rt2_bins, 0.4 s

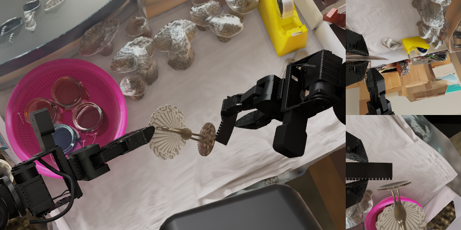R 275 -113 268, -2 54 -84, 54 72 44, 31. L 287 60 309, 25 -89 -39, -15 -43 89, 9. Camera 168 42 1230, 15 -4 -99, -25 -97 0

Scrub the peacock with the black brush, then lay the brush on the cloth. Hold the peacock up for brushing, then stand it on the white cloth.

0 128 130 139 125 128 123 255 128 128 128 128 128 128 255
